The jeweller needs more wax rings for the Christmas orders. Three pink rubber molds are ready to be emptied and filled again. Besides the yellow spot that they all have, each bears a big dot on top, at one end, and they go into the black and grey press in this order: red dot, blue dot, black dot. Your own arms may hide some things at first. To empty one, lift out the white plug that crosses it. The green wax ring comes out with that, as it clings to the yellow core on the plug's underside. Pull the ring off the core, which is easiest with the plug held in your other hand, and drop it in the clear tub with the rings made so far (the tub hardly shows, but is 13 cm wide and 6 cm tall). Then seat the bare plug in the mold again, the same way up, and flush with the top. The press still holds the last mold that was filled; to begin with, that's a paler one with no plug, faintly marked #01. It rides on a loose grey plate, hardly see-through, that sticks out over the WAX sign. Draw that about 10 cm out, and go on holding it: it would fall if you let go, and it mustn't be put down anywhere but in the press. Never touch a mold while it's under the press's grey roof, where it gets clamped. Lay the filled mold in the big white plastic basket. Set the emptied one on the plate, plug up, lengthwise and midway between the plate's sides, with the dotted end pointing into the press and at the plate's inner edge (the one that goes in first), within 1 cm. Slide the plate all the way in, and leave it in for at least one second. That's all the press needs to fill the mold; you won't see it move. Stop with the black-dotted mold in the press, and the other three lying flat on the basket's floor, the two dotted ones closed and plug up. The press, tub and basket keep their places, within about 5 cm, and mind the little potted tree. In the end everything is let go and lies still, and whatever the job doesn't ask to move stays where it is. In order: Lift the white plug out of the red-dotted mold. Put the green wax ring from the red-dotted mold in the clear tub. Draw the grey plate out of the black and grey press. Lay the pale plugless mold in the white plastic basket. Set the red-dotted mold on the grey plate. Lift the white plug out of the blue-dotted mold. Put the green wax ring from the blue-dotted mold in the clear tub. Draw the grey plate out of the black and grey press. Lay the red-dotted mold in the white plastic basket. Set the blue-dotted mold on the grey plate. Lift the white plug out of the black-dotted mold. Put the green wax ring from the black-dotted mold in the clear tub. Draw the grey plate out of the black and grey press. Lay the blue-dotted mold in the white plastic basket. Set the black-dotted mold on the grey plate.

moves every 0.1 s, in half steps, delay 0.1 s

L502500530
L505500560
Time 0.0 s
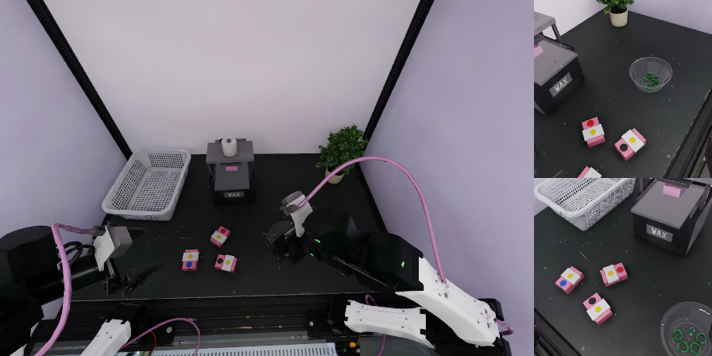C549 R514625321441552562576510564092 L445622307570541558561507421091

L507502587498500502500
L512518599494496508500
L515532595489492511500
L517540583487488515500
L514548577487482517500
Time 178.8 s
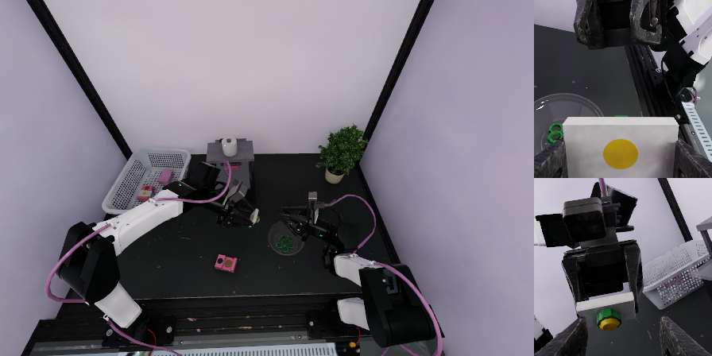C549 R516648342405482527519538591039 L498652345593529477486469406053

R467552484497490486500 L498484496495504488490
R460552494491492489500 L498488494495504490490
R462548500489494489500 L496490492494506492490
R469544508486500491500 L495494490494506494490
R475540517484502493500 L495494490494506494490
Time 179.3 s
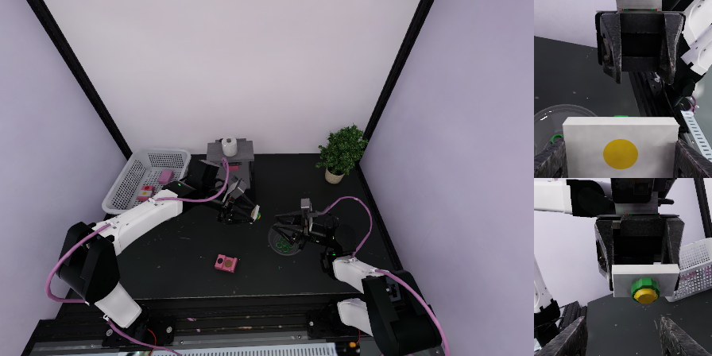C549 R511651338403485519514530594039 L499651346593527477485469406053

R483534517484504495500 L497502490492504496490
R489532519482504497500 L497506490490504497490
R493532520480506497500 L497512488490504499490
R495532518480504497500 L499516488488504499490
R493534518480504497500 L499516488488504499490
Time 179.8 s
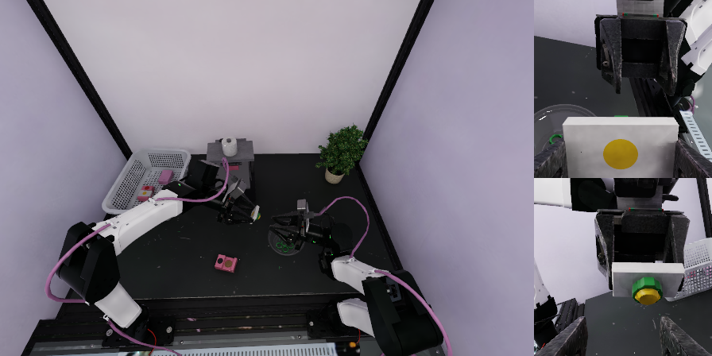C549 R510651338403485520515528595039 L499651345593527477485469406053

R493532516480502497500 L499514488490504499490
R493532516478502497500 L497514488490504499490
R493532516478502497500 L497514490490504499490
R493532516478502497500 L497514490490504499490
R493532516478502497500 L499512490490504499490
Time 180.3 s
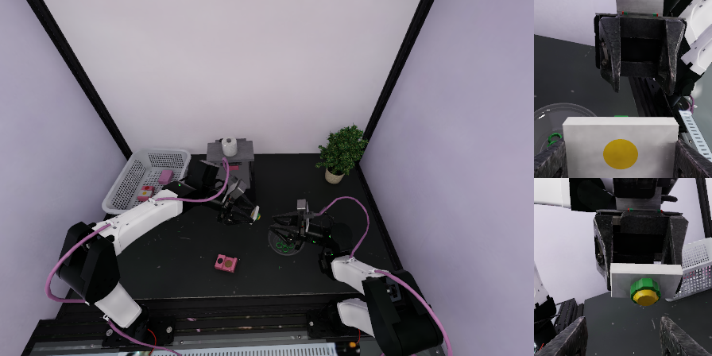C549 R510651338403485520515528595039 L499651345593527476486468406053

R495532516480502497500 L499512490490504499490
R495532516480502497500 L499512490490504497490
R495530516480502497500 L499512490492504498490
R495526514482502497500 L499512490492504498490
R495524512484502497500 L499510490492504498490
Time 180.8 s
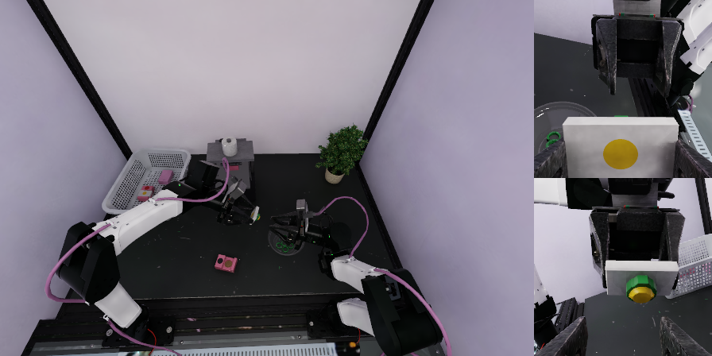C549 R510652339403486520515530594039 L498652345593527476486467407053

R495522512484502497500 L498510492492504498490
R495522512486502499500 L498510492492504498490
R495520510486502499500 L498510492492504498490
R495520510488502499500 L499510490492504498490
R496518508488502499500 L499510490492504498490
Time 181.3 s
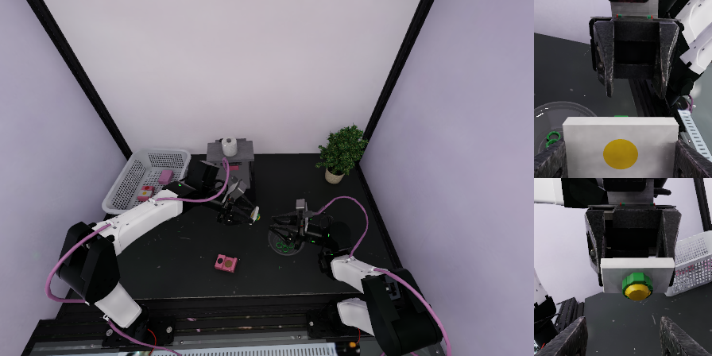C549 R509653339403487521516531594039 L498652345593527476486467407053

R498518508488502499500 L500510492492504498490
R496518508488502499500 L500506492494504498490
R498520508488502499500 L500506492494504498490
R498520508488502497500 L500506492494504498490
R498520508488502497500 L500506494494504498490
R498520508488502497500 L500506494494504498490
R498518508488500499500 L500506494494504498490
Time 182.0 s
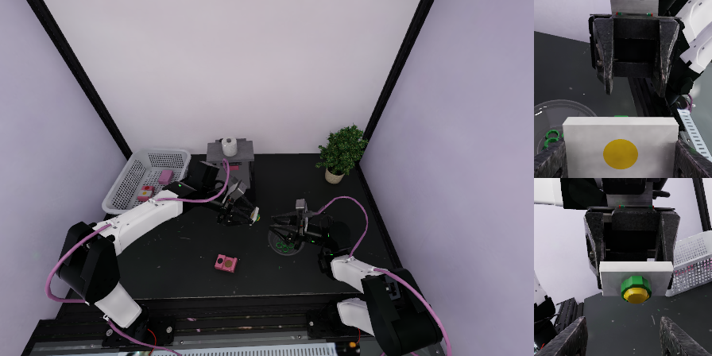C549 R509653340403487521516531594039 L498652345593528476486467407053

R498518508488502499500 L500506494494504498490
R498516506488502499500 L500506492494504498490
R498518508488500499500 L500506494494504498490
R498516506488500499500 L500506494494502498490
R498518506488500499500 L500506496
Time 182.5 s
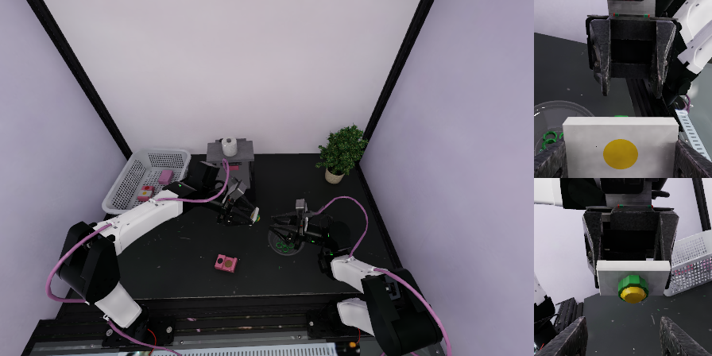C549 R509653340403487521516531594039 L498652344593527475485466407053

R498518506488500499500 L500506496
R498516506488500499500
R498516506488500499500
R498518506488500499500
R483514509488500499500
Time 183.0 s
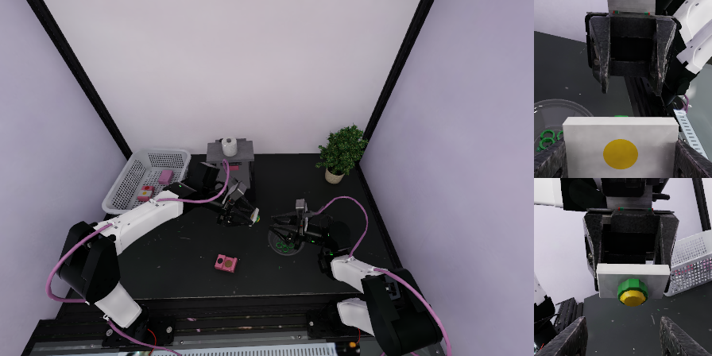C549 R509653340403487521516531594039 L498653344593526475485465408053

R471512512488500499500
R463512516488502499500
R465516520488504497500
R475524523486506497500
R479526523486506495500
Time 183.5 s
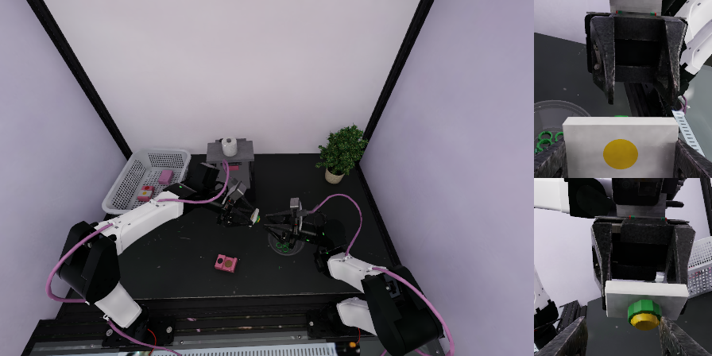C549 R504651339403485519514530594039 L498653344593525474484464408053

R481526523484506495500
R479526519486504495500
R479526519486504495500
R479526519486504495500
R479526519486504495500
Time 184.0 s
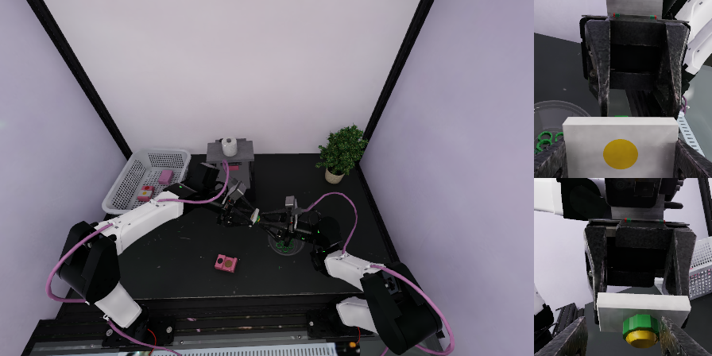C549 R501651341403486520515531594039 L498653344593525474484464408053

R483524515486502495500
R487528513486502495500
R493528514486502495500
R493528512486502495500
R493528512486502495500
R493528512488502495500
R493526512488502495500
R493526510488502495500
R493526510488502497500
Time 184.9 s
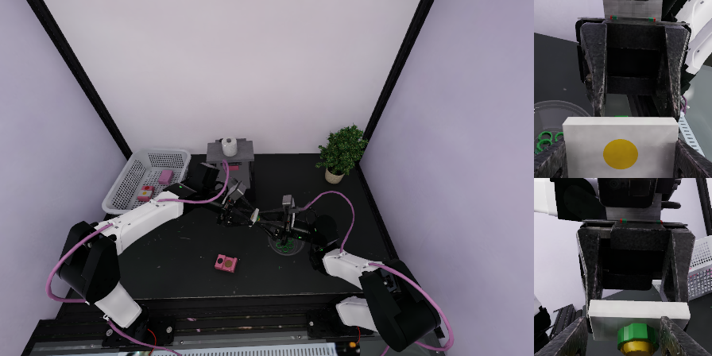C549 R500651342403486521516531594039 L498653344593525474484464408053

R493526510488500497500
R494524508488500497500
R494524508488500497500
R494522506488500497500
R494522506488500497500
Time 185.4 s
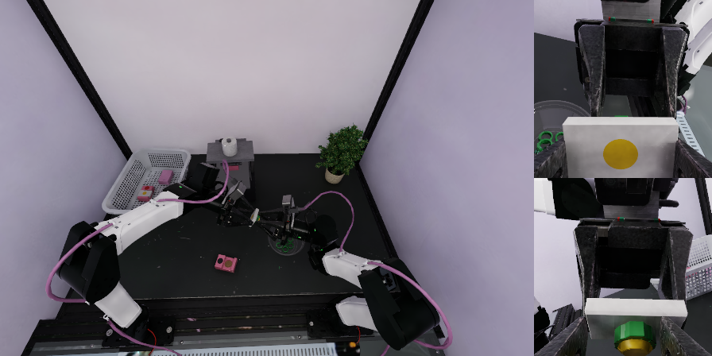C549 R500651342403486521516532593039 L498653344593525474484464408053

R494522506488500497500
R494522506488500497500
R494522506488500497500
R494520506490500497500
R496516504492500498500
R500510504494502498500
R500506502
R500504502
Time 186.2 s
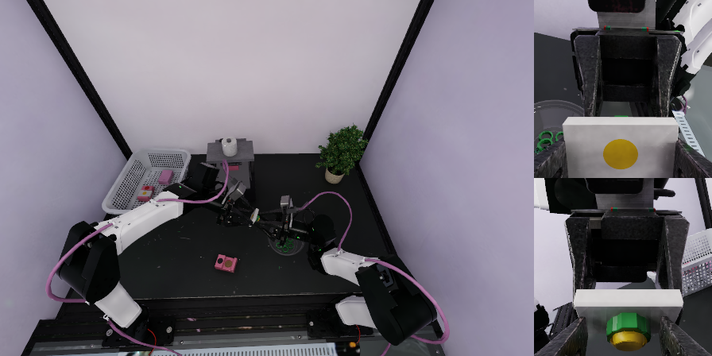C549 R499654343403488522517535592039 L498653344593525474484464408053

hold
hold
hold
hold
hold
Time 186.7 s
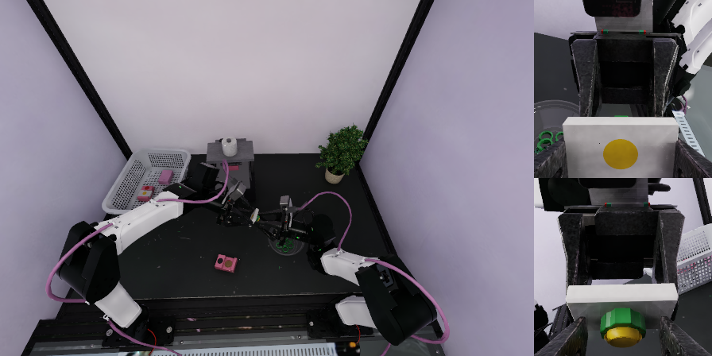C549 R499654343403489522517536592039 L498653344593525474484464408053

R502496498
R502496498
hold
hold
hold
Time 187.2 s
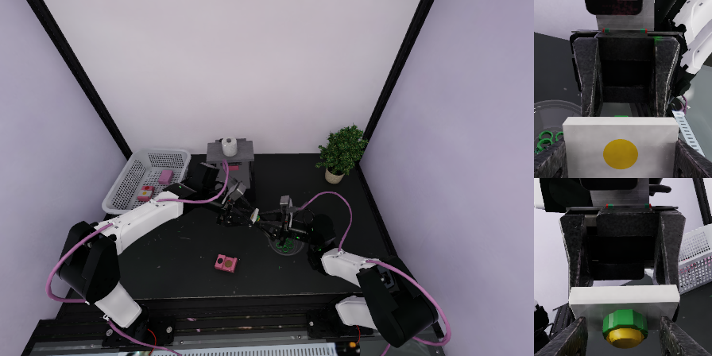C549 R499654343403489522517536592038 L498653344593525474484464408053

R502500500500500500495 L500500500500500500505
R502500500500500500495
R502500500500500500490
R500500500500498500490
R500500500500498500490
R500500500500498500490
